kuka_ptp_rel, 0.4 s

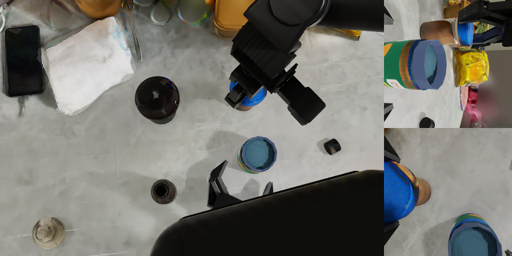R joints -72 -35 100 -92 47 -53 56, 352 -122 103, 0 0 -100, -51 86 0, 74. L joints 24 15 -50 -82 -8 -20 16, 192 -88 33, 74 -61 -26, -64 -77 0, 94. Camera 161 42 899, 17 -4 -98, -24 -97 0

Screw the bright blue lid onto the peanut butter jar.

R: PTP_REL {A1 -0.64, A2 -0.41, A3 -0.24, A4 -0.76, A5 -1.36, A6 -0.07, A7 1.00}
R: GRIP(32.8)
L: PTP_REL {A1 0.00, A2 0.00, A3 0.00, A4 0.00, A5 -0.08, A6 0.00, A7 0.00}
L: GRIP(94.6)
